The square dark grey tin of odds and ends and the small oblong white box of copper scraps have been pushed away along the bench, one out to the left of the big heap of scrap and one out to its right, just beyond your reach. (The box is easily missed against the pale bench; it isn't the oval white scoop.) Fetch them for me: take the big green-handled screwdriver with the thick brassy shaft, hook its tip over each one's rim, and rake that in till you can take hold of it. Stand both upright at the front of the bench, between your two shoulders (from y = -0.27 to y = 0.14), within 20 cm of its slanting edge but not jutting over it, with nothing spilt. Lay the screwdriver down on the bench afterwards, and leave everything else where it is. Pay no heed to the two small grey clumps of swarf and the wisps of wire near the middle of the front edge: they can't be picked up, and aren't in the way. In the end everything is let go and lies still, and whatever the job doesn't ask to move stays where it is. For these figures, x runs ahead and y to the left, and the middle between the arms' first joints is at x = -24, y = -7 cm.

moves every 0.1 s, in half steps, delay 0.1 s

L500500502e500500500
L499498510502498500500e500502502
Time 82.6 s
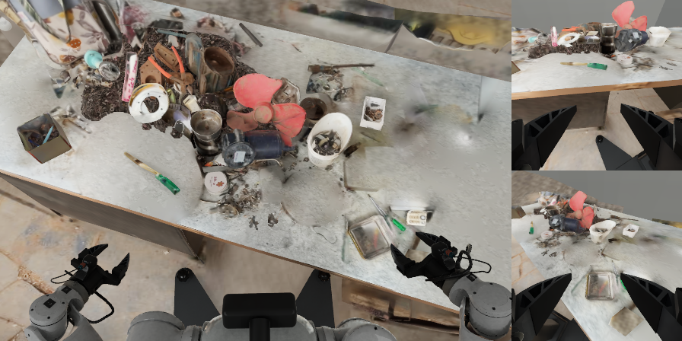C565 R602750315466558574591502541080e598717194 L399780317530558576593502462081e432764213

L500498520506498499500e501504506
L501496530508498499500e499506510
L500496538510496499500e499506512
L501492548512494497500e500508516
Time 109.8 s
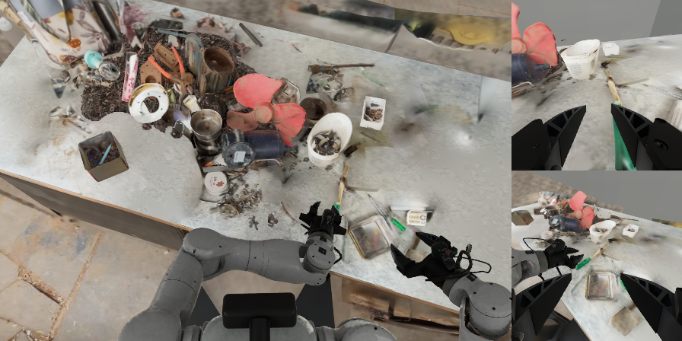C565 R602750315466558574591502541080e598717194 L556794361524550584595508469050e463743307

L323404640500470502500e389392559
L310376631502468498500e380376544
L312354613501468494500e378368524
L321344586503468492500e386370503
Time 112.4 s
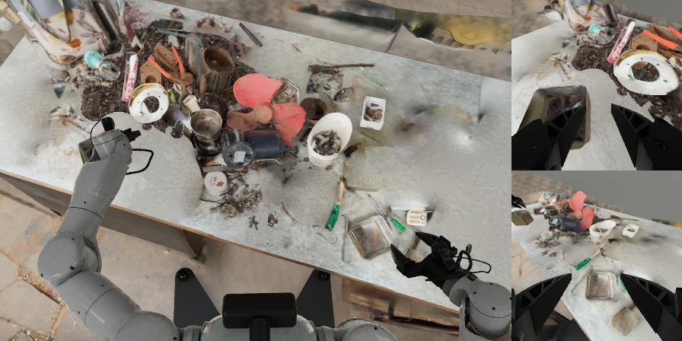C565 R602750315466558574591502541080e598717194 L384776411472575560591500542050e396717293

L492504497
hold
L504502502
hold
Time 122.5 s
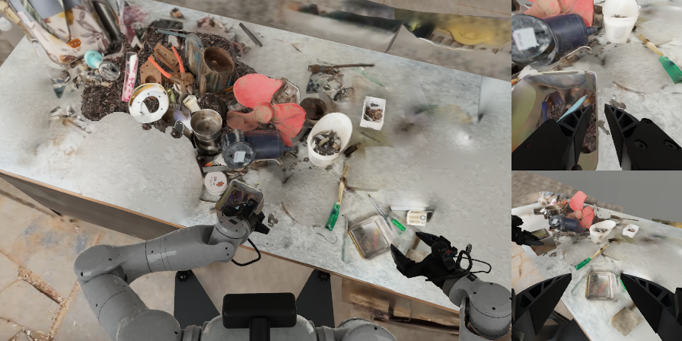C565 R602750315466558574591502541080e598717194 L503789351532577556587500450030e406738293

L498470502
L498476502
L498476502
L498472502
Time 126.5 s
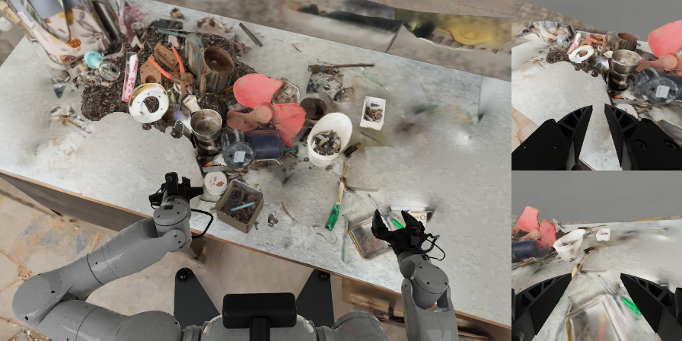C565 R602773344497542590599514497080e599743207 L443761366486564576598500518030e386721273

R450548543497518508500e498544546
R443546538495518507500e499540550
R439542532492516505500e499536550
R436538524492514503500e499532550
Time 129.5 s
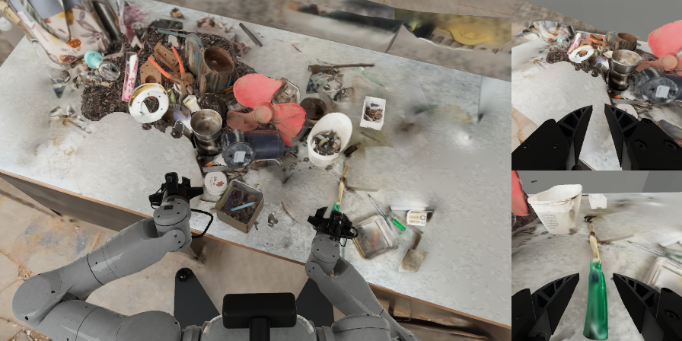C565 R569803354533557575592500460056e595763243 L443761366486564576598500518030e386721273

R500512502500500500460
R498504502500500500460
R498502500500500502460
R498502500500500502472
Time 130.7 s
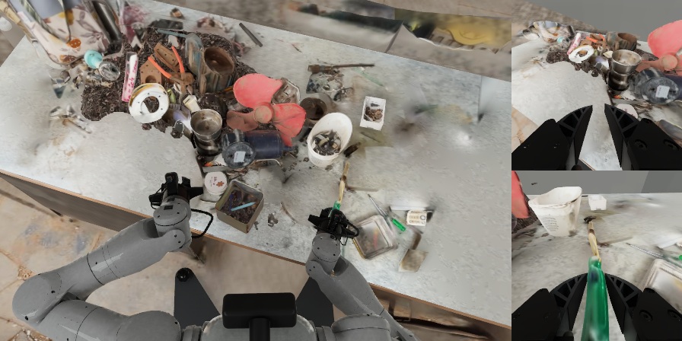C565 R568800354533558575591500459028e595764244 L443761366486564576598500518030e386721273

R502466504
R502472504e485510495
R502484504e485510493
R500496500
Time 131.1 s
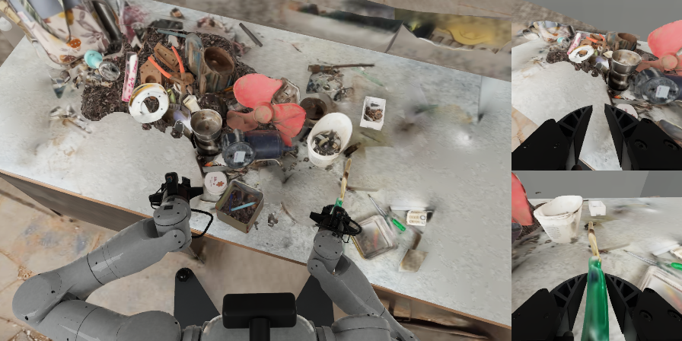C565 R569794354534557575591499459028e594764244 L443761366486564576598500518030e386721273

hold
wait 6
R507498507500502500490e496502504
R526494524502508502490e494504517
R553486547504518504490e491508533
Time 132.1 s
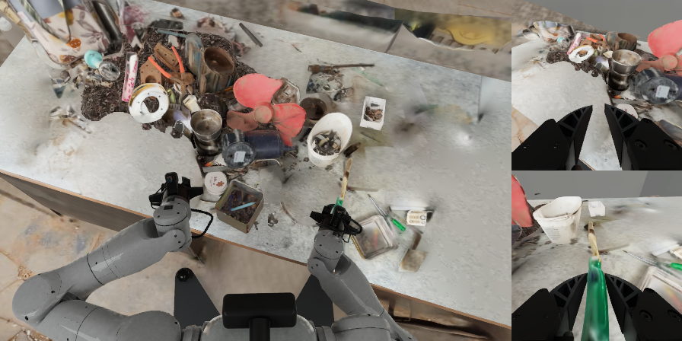C565 R570794355534557574591500458028e593765244 L443761366486564576598500518030e386721273

R581478566507526505490e487508552
R604468582509534509490e484508566
R623460588510542515490e482504578
R633454587510546521490e479500590
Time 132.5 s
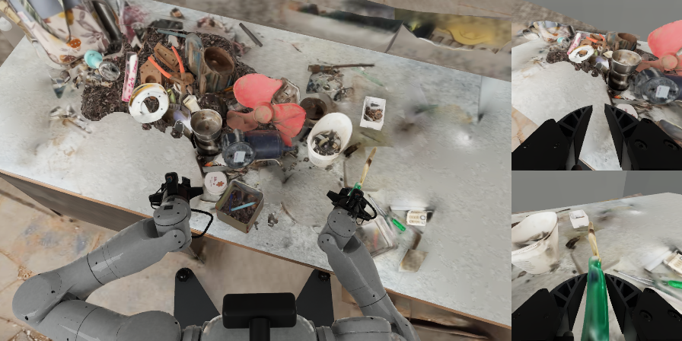C565 R587789369545556569581507442028e591766255 L443761366486564576598500518030e386721273

R633450583511546529490e477492597
R626450578512546541490e474482603
R609454572513546549490e474470607
R583460568514542557490e472460607
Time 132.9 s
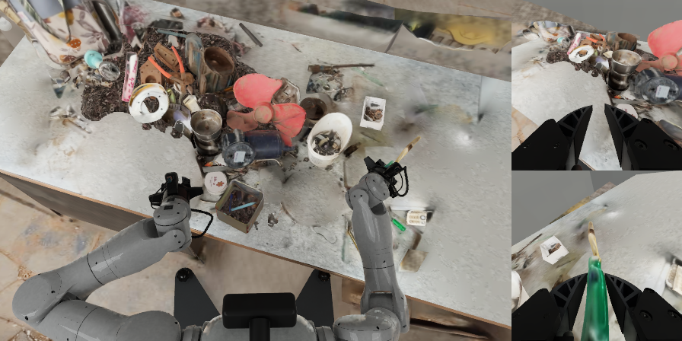C565 R613780386551564558554529421028e586763274 L443761366486564576598500518030e386721273

R551464569514534563490e472450603
R519464569515526569490e473440597
R487462570515518571490e474434587
R457458573515510569490e476430579
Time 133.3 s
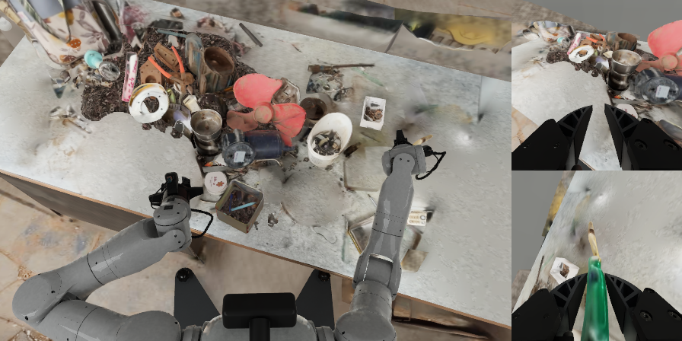C565 R620771402526579556511555417028e580751296 L443761366486564576598500518030e386721273

R433450573514502565490e476428567
R420444566514498559490e477432556
R417440558513494553490e480438544
R422446548510492543490e485446534
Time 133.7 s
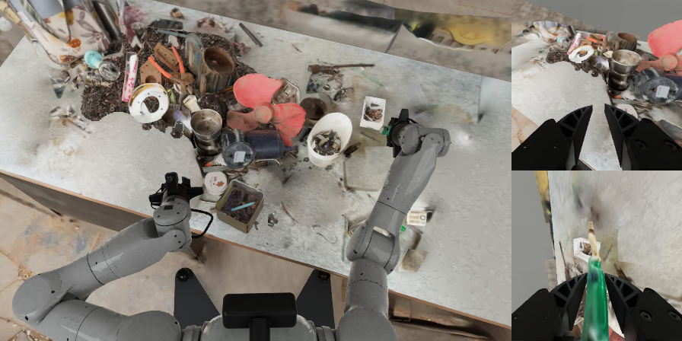C565 R606761415492577564486563423028e576739308 L443761366486564576598500518030e386721273

R439456534507494531490e490460523
R460470520504496520490e493476513
R483486508503498508490e496490504
R494496501
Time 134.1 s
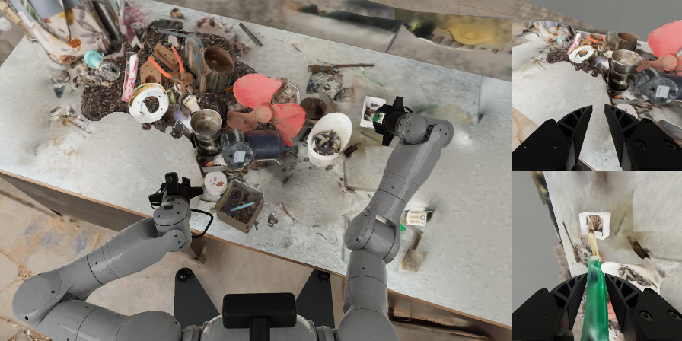C565 R597755420479572566479563425028e574732312 L443761366486564576598500518030e386721273

hold
hold
hold
hold
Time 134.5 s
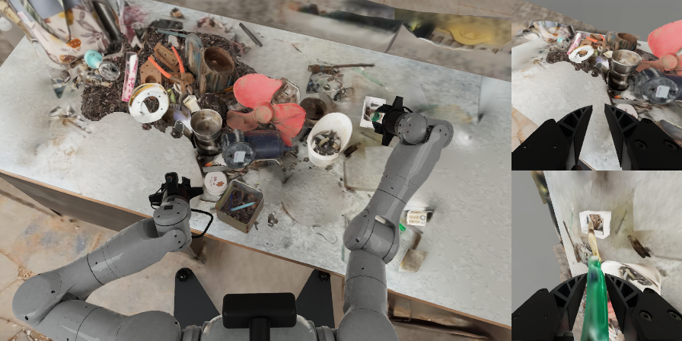C565 R597755420479572566479563425028e574733312 L443761366486564576598500518030e386721273

R500510502
R500522502
R502532500
R504532500
R504530500
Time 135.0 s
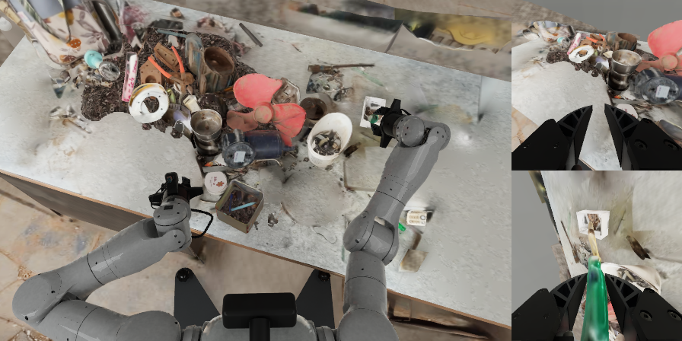C565 R597760420479572566479563425028e574734311 L443761366486564576598500518030e386721273

R504530500
R504530500
R506520499
R506514495502502500490
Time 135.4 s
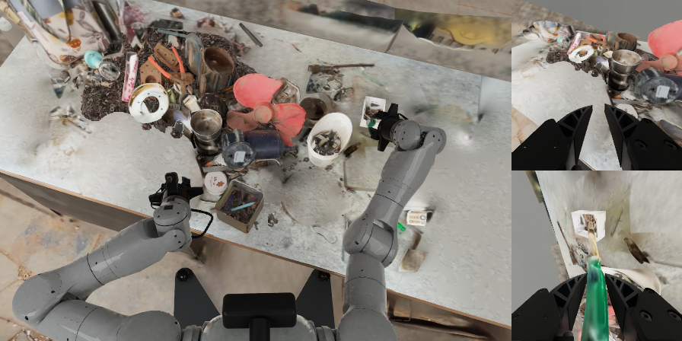C565 R597765420478572566479563425028e574737310 L443761366486564576598500518030e386721273

R505512491
R502512482
R501506474
R503504472
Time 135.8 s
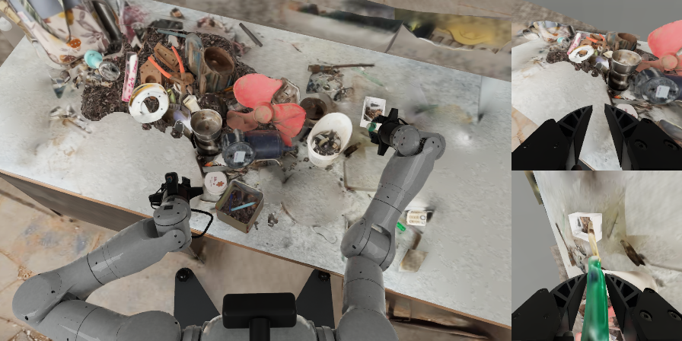C565 R598767416479571567478564426028e573741308 L443761366486564576598500518030e386721273

R501508472
R501510470e506530477
R500508480e510520483
R506508477496498496490
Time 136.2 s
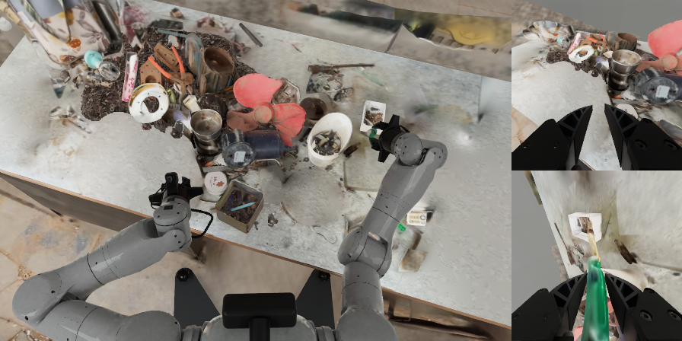C565 R598768412479571568478564426028e572746304 L443761366486564576598500518030e386721273

R503502474496496496490
R505502469497496494490
R505504469
R503504470498498496490
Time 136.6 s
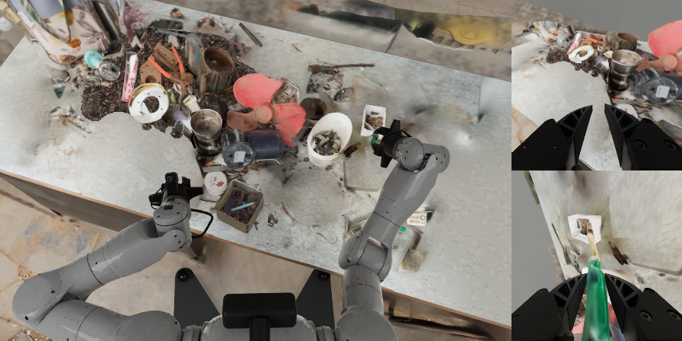C565 R598768407479572566481563425028e573749302 L443761366486564576598500518030e386721273

R501504470498496496490e522518476
R501502472498496498490e528518473
R507506469495496494490
R505504469495496494490
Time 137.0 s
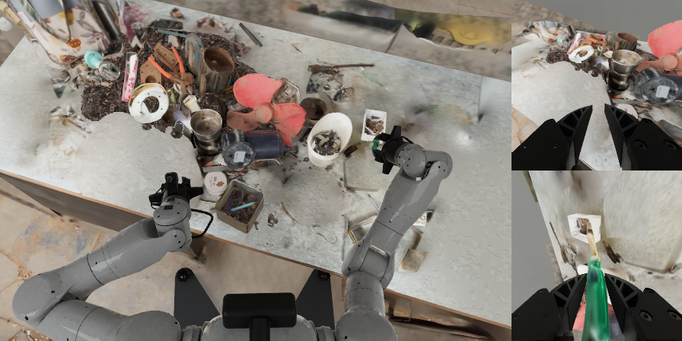C565 R598768401478573565484563424028e576753297 L443761366486564576598500518030e386721273

R503504470496496496490
R505504467498498496490e548514457
R509506467497498494490
R509506467495496492490
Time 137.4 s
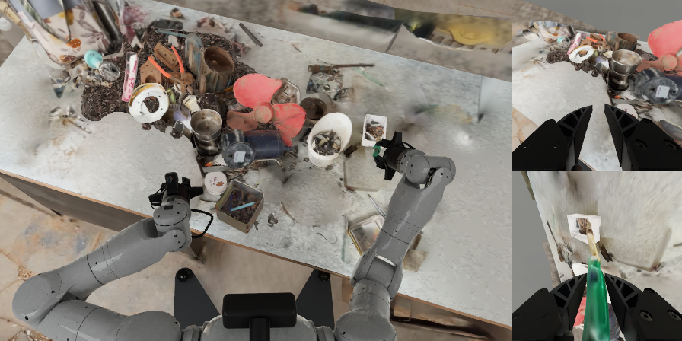C565 R598768395478574563487562423028e581755292 L443761366486564576598500518030e386721273

R503502470495496494490e545502463
R507504469495498494490
R507506469497498494490
R505504467498496496490e537500464
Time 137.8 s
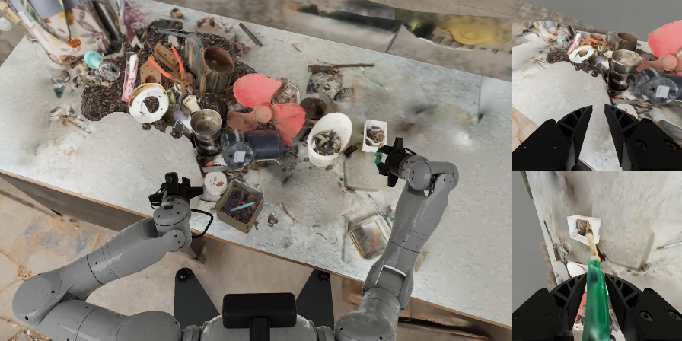C565 R599768388479576561491561421028e589756284 L443761366486564576598500518030e386721273

R505504467496496496490e542494462
R507506469495496494490
R505506469497496494490
R505504469498498496490e535492462
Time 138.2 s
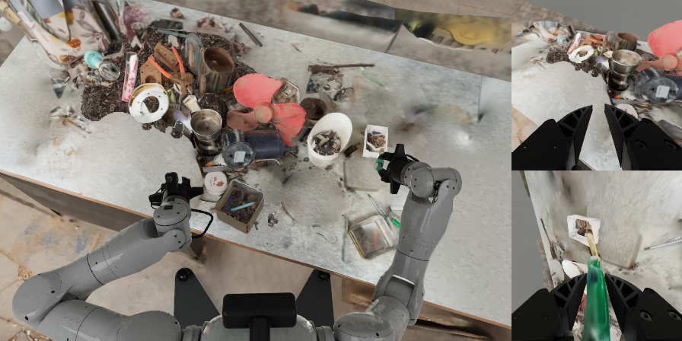C565 R599768382478577560496560420028e595756278 L443761366486564576598500518030e386721273

R505504469496498496490e544484460
R507504467495496492490
R505504467495496494490
R505504469e533484465
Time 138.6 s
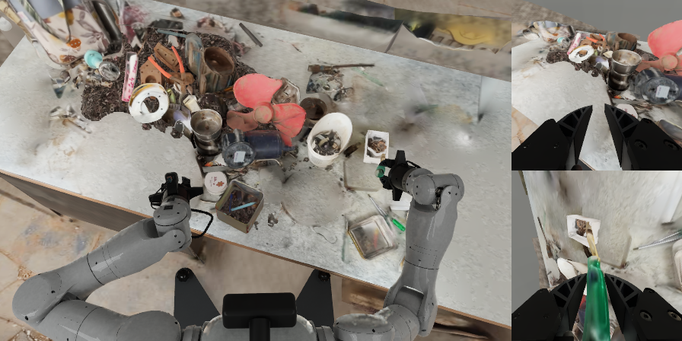C565 R599768376479579558499559419028e601754271 L443761366486564576598500518030e386721273

R505504473498498496490e540476460
R507506473497496494490
R504504478498498496490
R504502480498498496490e529476471
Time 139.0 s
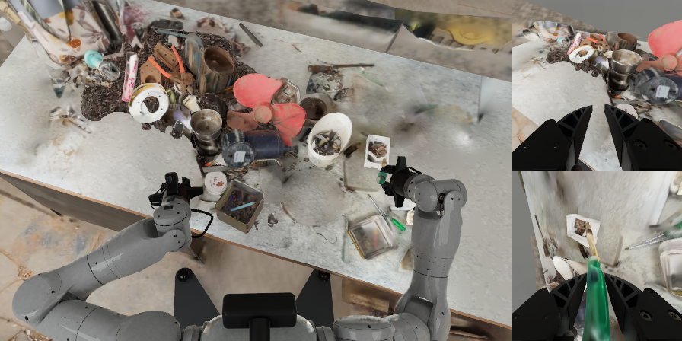C565 R599768372479580557501558419028e606751265 L443761366486564576598500518030e386721273

R504502483e537466470
R509500491502496484490
R506494497507494473490
R500488500513490471490e529466469
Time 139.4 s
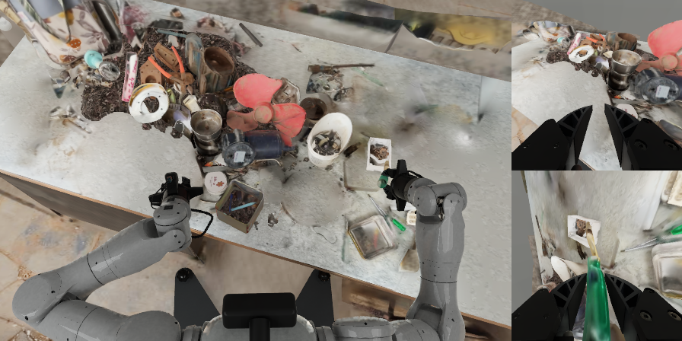C565 R600768370484580557507559420028e610748260 L443761366486564576598500518030e386721273

R500488500513490471490e533460467
R506490495511490467490
R502488498513490469490
R500488500513490471490
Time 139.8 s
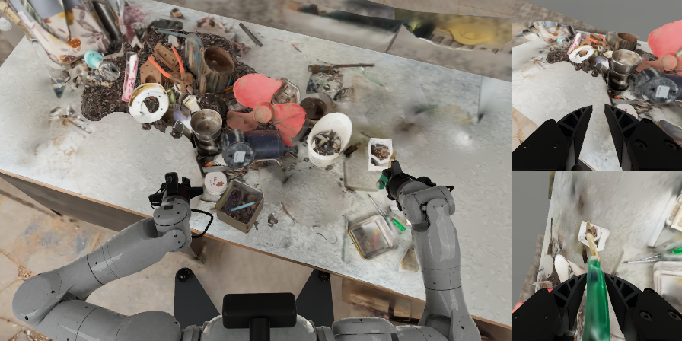C565 R600765370497576564526563427028e615743255 L443761366486564576598500518030e386721273

R502486500513490471490
R502484500513492471490e512482479
R502484502513492471490e510484481
R502486502513490469490
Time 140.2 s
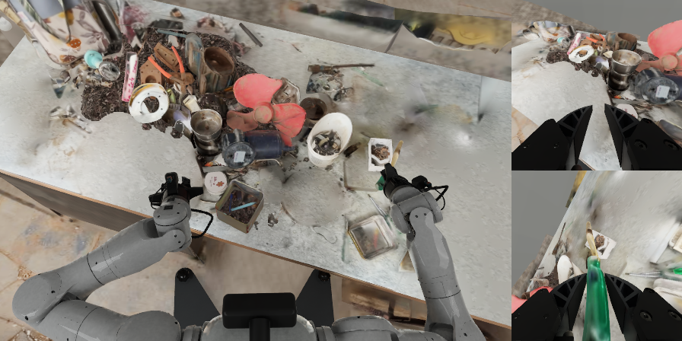C565 R601762370508569572544562435028e616741251 L443761366486564576598500518030e386721273

R500488500513490471490
R500492498508494483490
hold
R502496502
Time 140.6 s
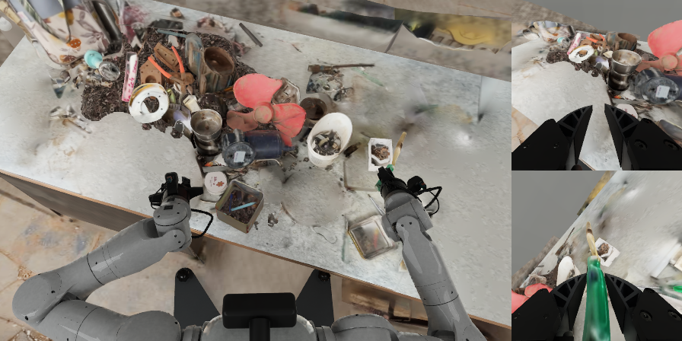C565 R600761370514562577557558442028e617740248 L443761366486564576598500518030e386721273

R502496502
R502496502
R502498502
R502498502
R502498502
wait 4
R509504507500500498490e500498504
R530518519499502492490e501498510
R558540535498502482490e502496518
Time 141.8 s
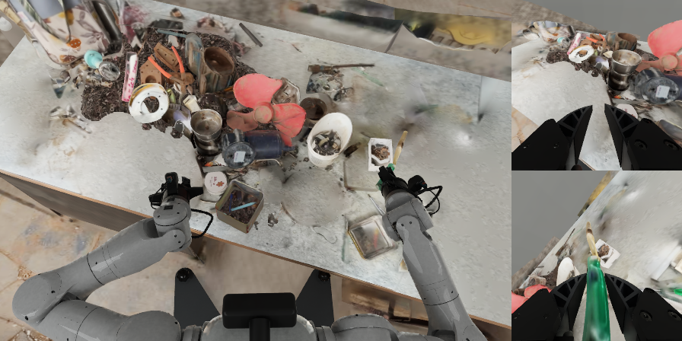C565 R603762372516561577558557442028e617739249 L443761366486564576598500518030e386721273

R579562543497500474490e502496522
R596582541495498466490e503494526
R608594532488496459490e503492528
R613600521484494455490e503492530
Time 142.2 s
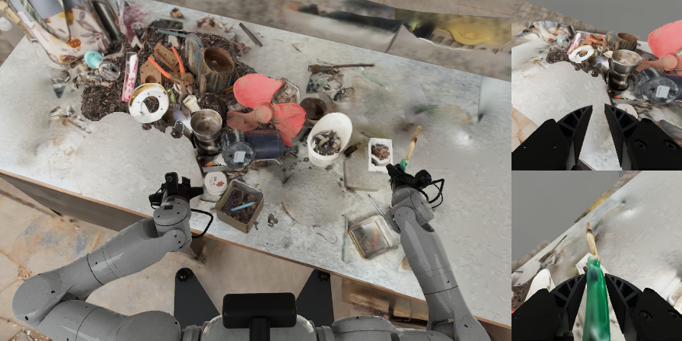C565 R619774380528558577570543443028e617738253 L443761366486564576598500518030e386721273

R611598507480490456490e503490528
R606592494476488458490e502490524
R597576485478490464490e502490520
R577556482481492474490e501492514
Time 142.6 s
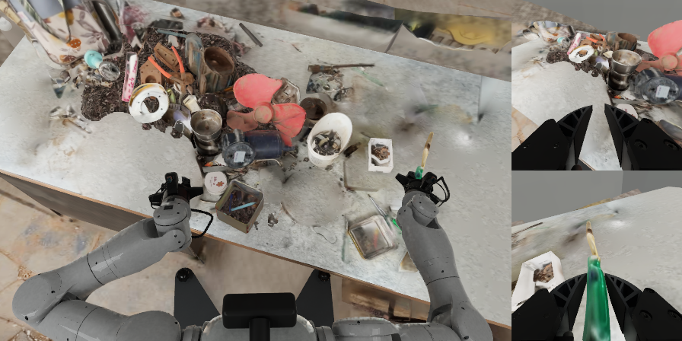C565 R643794381541557571584507446028e618736258 L443761366486564576598500518030e386721273

R549534485486496483490e501496508
R520512494495498492490e500498504
R504502500
hold
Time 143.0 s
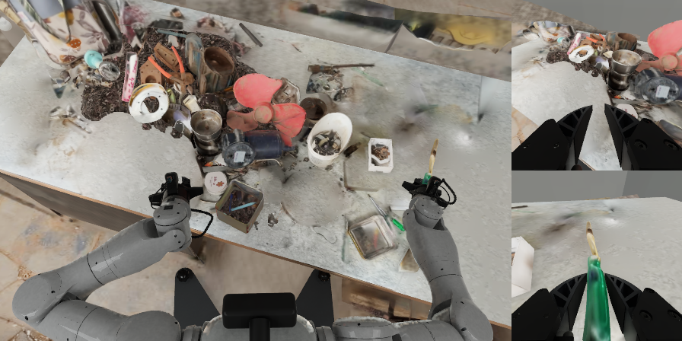C565 R649798379543558569586498448028e618736259 L443761366486564576598500518030e386721273

hold
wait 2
R500512500
R500524500
R498532498
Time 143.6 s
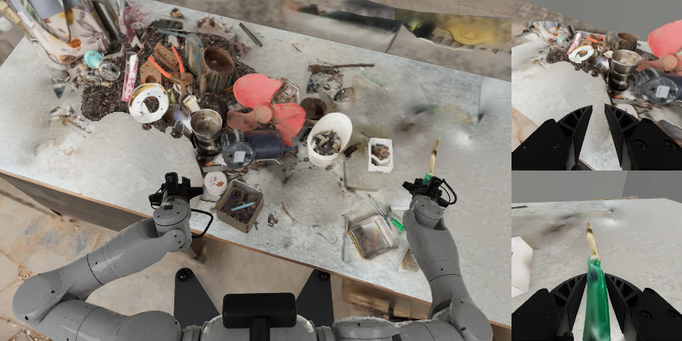C565 R649799379543558569586498448028e617736260 L443761366486564576598500518030e386721273

R498526498
R498520500
R496520500
R496512500500500502522
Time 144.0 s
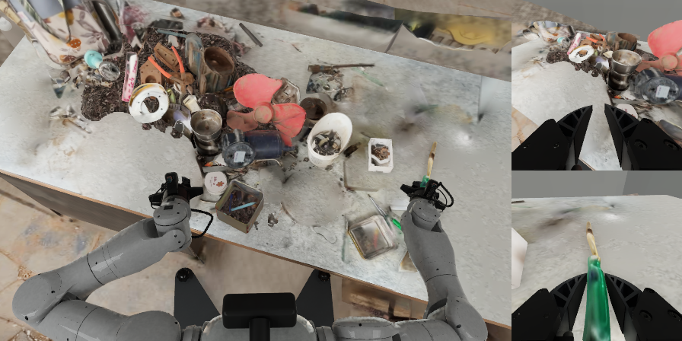C565 R649804379543558569586498448028e616738260 L443761366486564576598500518030e386721273

R496508500500500502522
R498506498500500502518
R498506498
R498506498
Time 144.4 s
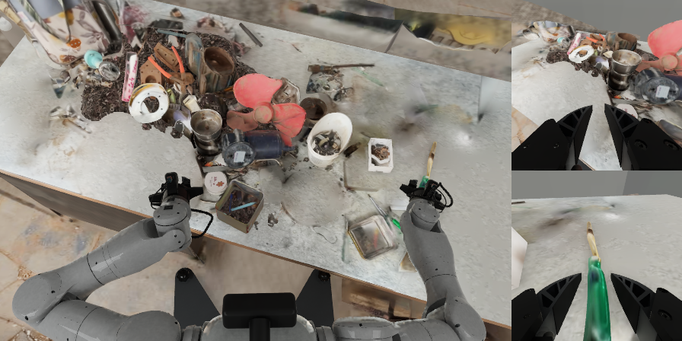C565 R649805379543558570586498448049e616739260 L443761366486564576598500518030e386721273

R498504498
R496504498
R496492496
R493482493
R497474492
R495474492
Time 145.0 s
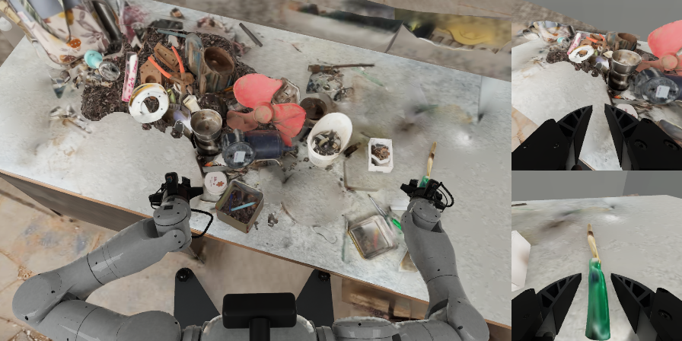C565 R649802379543558570586499448049e617737259 L443761366486564576598500518030e386721273

R495474492
R495474492
R495474490
R497486494
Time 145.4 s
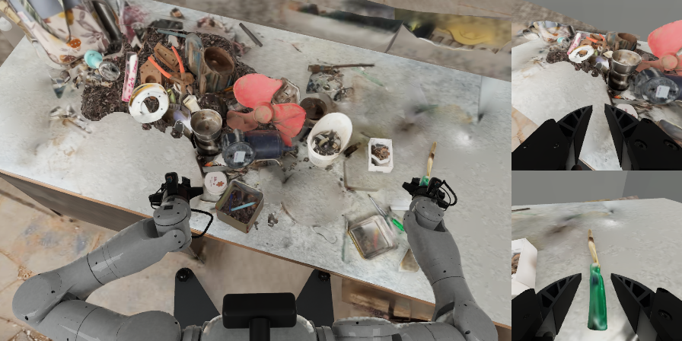C565 R648795377543558570586499448049e619733258 L443761366486564576598500518030e386721273

R498498496
R498506496
R500504496
R500504498
R500504498
R498504498
R498504498
R498504498
R498504498
R498504498
R498504498
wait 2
R499500506500498500500e498504504
R493492527500492498500e493514511
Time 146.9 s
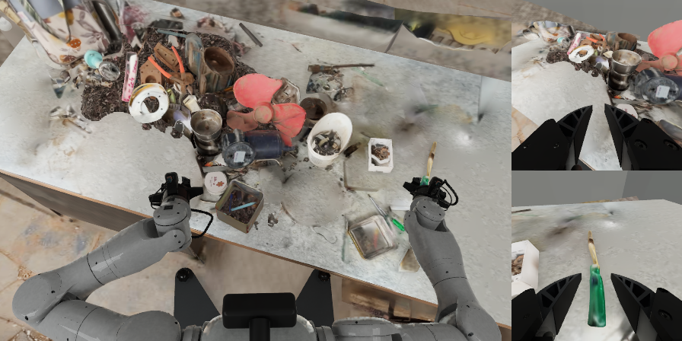C565 R648795377543558569586498449049e619733258 L443761366486564576598500518030e386721273

R485482552502482498500e484526524
R475480569502476498500e477534534
R469480575500476500500e470538547
R457484579496474502500e464538560
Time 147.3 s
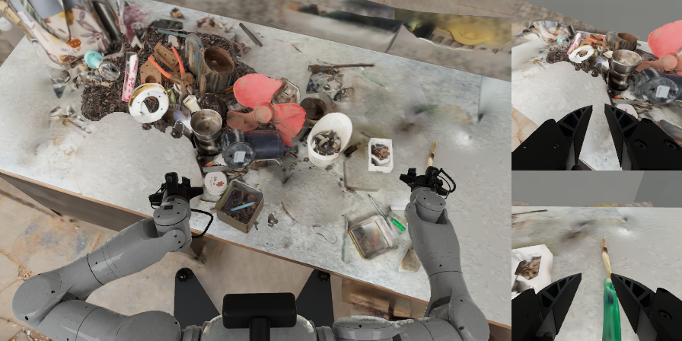C565 R644792388534557575592496461049e616738263 L443761366486564576598500518030e386721273

R449492573492474505500e458532566
R440496566489476507500e457522571
R437498556487480509500e456514569
R440498544487484509500e462506560
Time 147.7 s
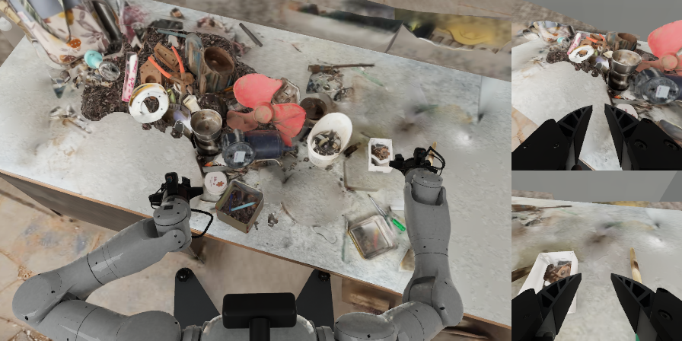C565 R633791402518564575598496480049e608743276 L443761366486564576598500518030e386721273

R451500531489488509500e468502547
R468498519495492507500e481500530
R489498509e493500511
hold
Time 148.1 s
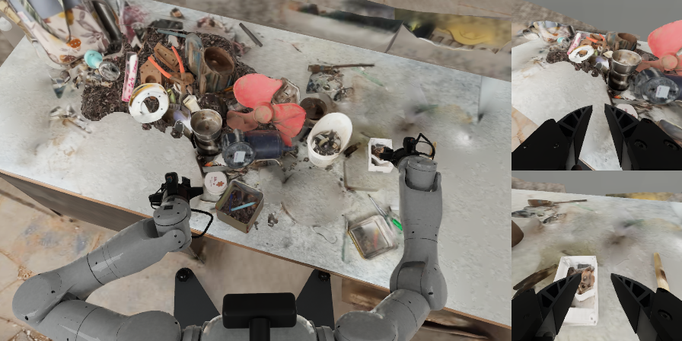C565 R624791407509569572599500488049e603744284 L443761366486564576598500518030e386721273

hold
hold
hold
R500512502500500500485
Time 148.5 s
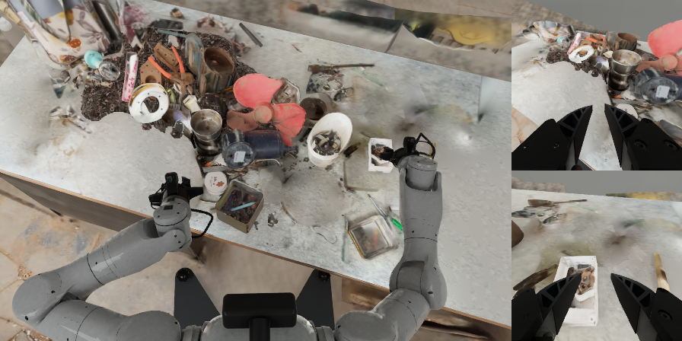C565 R624791407509569572599500488049e602744285 L443761366486564576598500518030e386721273

R500524504500500500485
R501532506498500500492
R501532506
R501528506
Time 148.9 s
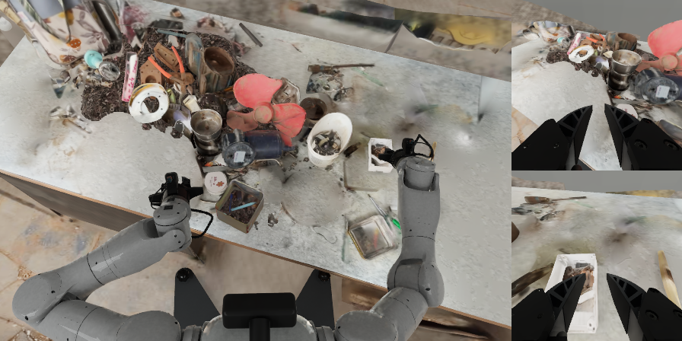C565 R625795408509569572599500488035e601744286 L443761366486564576598500518030e386721273

R500528504
R500524504
R500516502500500500465
R498506500500500500465
